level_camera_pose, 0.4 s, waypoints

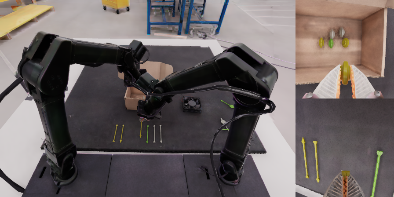R -22 558 447, -39 91 12, 92 39 1, 2. L -28 485 589, 29 88 36, 96 -27 -11, 9. Camera 629, 0 69 72, 100 0 0
R495640362461591512592539501002 L493621397529588536596473489009

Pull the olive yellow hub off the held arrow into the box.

R483643363493599512600507496000 L489632409506595531599497490000
